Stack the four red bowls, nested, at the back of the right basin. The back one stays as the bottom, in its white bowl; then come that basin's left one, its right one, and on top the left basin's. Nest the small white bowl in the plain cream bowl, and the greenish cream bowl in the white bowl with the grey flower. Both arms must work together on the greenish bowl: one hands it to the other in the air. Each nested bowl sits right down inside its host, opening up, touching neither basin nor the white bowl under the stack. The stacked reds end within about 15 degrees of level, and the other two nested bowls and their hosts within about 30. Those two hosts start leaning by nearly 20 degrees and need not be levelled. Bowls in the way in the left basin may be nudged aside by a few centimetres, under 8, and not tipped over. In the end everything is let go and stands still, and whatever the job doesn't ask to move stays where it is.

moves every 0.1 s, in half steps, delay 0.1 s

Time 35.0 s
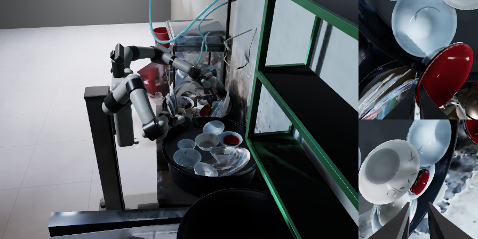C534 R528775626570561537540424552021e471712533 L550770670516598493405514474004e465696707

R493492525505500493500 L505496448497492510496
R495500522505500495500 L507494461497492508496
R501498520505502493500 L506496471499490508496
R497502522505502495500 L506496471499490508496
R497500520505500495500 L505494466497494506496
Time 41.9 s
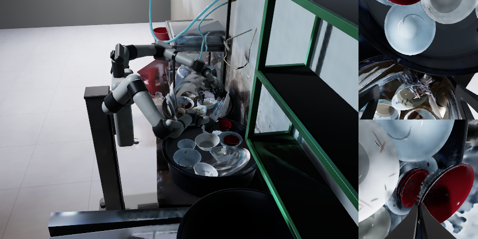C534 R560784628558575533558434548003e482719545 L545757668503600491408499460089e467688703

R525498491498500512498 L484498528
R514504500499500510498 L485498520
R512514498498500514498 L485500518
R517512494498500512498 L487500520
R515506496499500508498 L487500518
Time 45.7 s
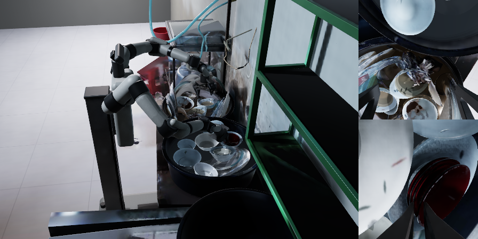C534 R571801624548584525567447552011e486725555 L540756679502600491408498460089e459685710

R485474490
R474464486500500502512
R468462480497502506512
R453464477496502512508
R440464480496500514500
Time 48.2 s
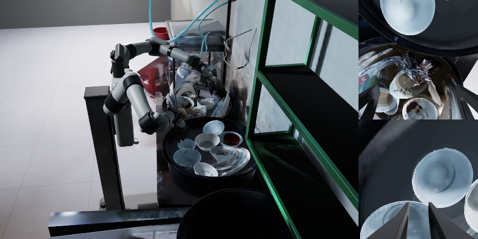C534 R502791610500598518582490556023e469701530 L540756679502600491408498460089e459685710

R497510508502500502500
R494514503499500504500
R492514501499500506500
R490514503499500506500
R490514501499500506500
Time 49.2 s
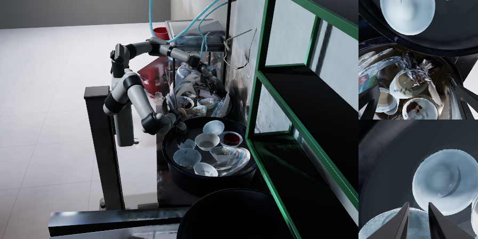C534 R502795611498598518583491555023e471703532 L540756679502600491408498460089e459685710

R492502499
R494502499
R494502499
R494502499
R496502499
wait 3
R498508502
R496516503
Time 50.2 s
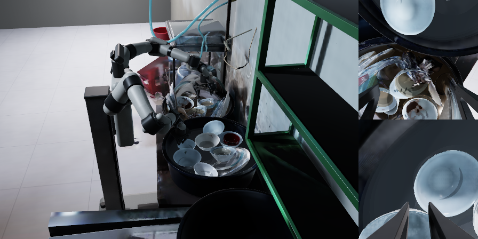C534 R501796611497598518583492555023e471704532 L540756679502600491408498460089e459685710

R493528505
R495532507
R499534508
R503532510
R505528507
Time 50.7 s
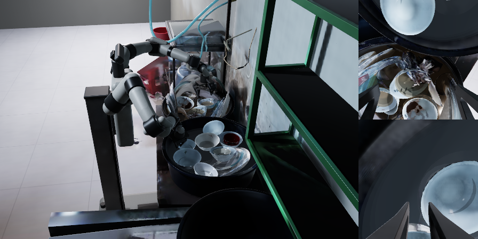C534 R498803613494598518583495555023e472708533 L540756679502600491408498460089e459685710

R505524507
R507516505
R508510503
R508504501501500496477
R508500501501500496477
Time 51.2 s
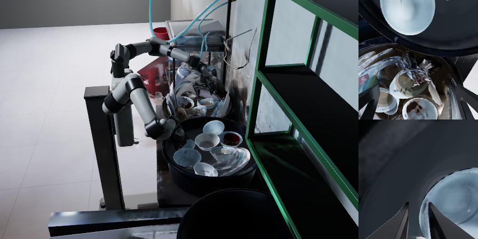C534 R498808613494598518583495555017e473712535 L540756679502600491408498460089e459685710

R508500501501500496490
R504500501500500498491
R504502501500500498491
R504502499500500498491
R503490506
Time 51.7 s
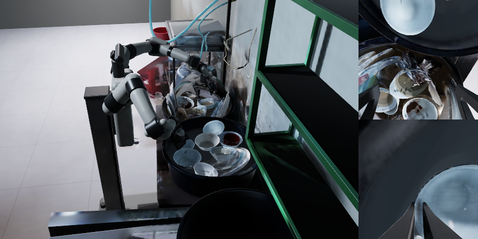C534 R499808614495598518583494555009e474711535 L540756679502600491408498460089e459685710

R502478514
R504462517501502496492
R503452510501504496493
R506430497499510496494
R512414483497514496500
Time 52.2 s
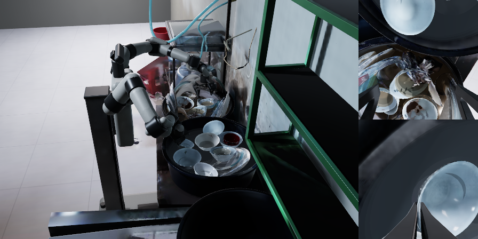C534 R498800617497598519584492554003e473708535 L540756679502600491408498460089e459685710

R525402467497516492500
R536396454498518488500
R539428437497520490500e455418474
R540458429497518492498e456430480
R544472429497516490498
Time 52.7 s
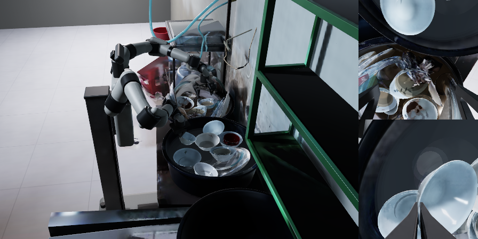C534 R502781608502598517590490543003e466693529 L540756679502600491408498460089e459685710

R544482429497514490498
R542490429499514492498
R544492425499514492498
R530494454499508494498
R528494455499508494498e482476500
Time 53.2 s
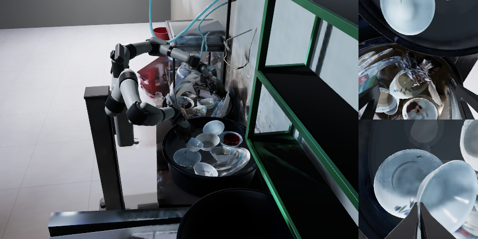C534 R510779591508599515594488533003e457685525 L540756679502600491408498460089e459685710

R533494446501510492498e480474499
R548492430497514490498
R534490454497510492498
R528494457499508494498
R533498450501508492498
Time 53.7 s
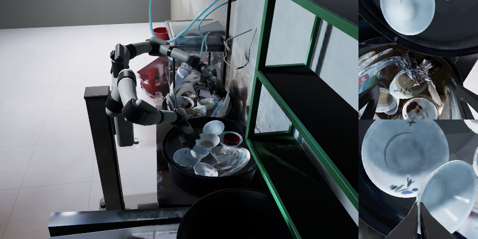C534 R515779579511598514595486526003e453682524 L540756679502600491408498460089e459685710

R541502433499512490498
R527502449499510494498
R518508468501506496498
R520512474501506494498
R518514472499506494498
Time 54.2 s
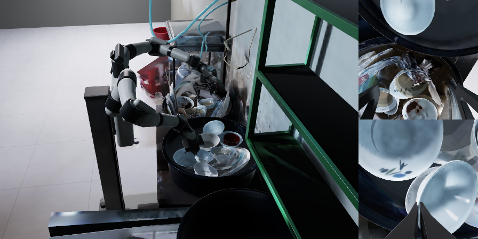C534 R521781569515598513596483520003e451681523 L540756679502600491408498460089e459685710

R515510480499504496498
R516506486499504496498
R518504488501504494498
R515502492
R513502494
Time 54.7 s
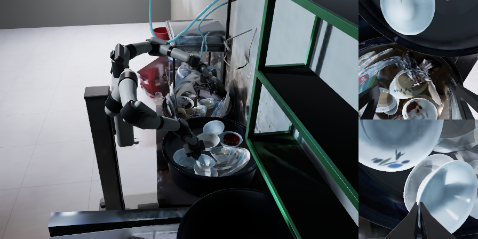C534 R523785564516598512597482517003e452683523 L540756679502600491408498460089e459685710

R513500494499502496498
R515500494
R515500494
R513498494
R510496497
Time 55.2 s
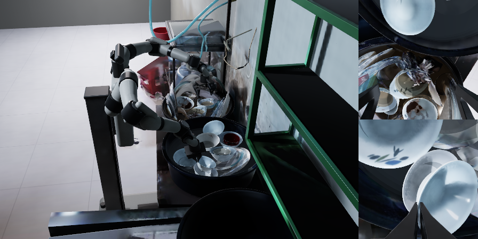C534 R523786562516598511597482516003e453684523 L540756679502600491408498460089e459685710

R512494502
R512492502
R508494501
R504496501
hold
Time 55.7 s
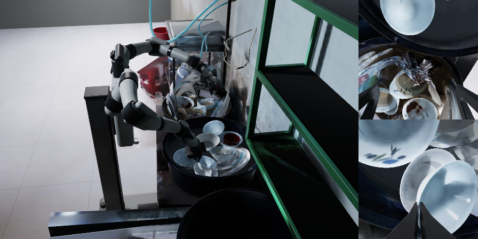C534 R524786562517598511597481515003e453684523 L540756679502600491408498460089e459685710

hold
R502512498503502496498
R500524498505502495498
R495542495505502495498
R495552495505502495498
R492548499
R488538500
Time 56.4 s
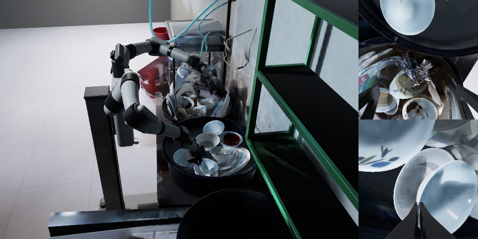C534 R526793561524596515596474512003e454687523 L540756679502600491408498460089e459685710

R490528501
R492524499
R492520497
R492516499
R494510499500500502514
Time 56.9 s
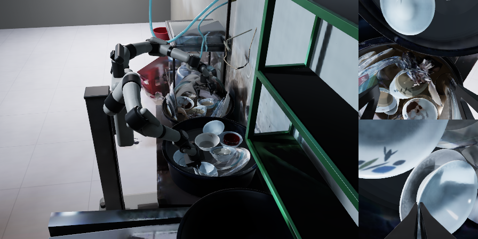C534 R525798561524596515596474512003e456690523 L540756679502600491408498460089e459685710

R496506499500500500509
R496504499500500500506
R494504499
R494506499
R494506499
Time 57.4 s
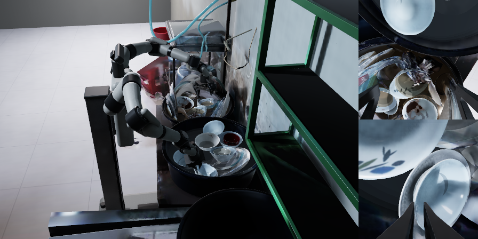C534 R525798561524596515596474512011e456690523 L540756679502600491408498460089e459685710

R492490497
R491472495
R491458493
R493450489
R493438491500500500540
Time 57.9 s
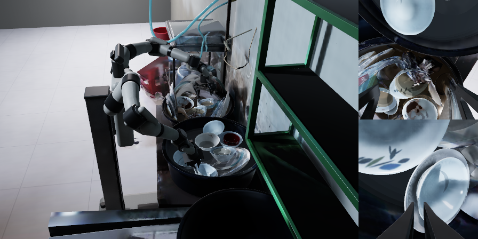C534 R523794561524596515596474513011e453687523 L540756679502600491408498460089e459685710

R493426491500500502540
R499406494500500500540
R501396496500500500540
R502430498500502498533
R506470497500502498517
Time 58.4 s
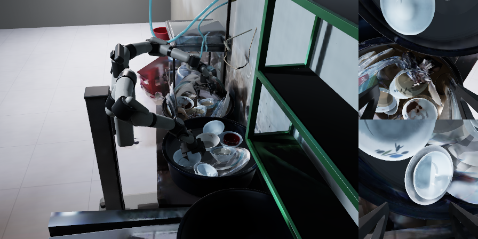C534 R522775560523596515596475514079e444677522 L540756679502600491408498460089e459685710

R498498500500502500505
hold
R496500501
hold
hold
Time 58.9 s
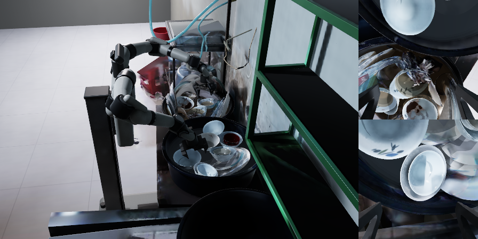C534 R522773560524596515595474514089e442676522 L540756679502600491408498460089e459685710

hold
hold
hold
hold
hold
hold
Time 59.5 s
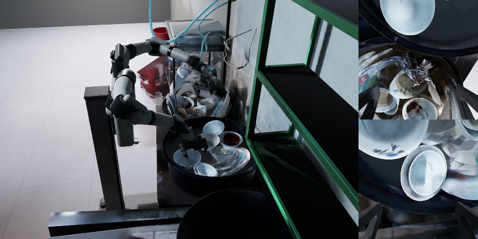C534 R522773560524596515596474513089e442676522 L540756679502600491408498460089e459685710

hold
hold
hold
hold
hold
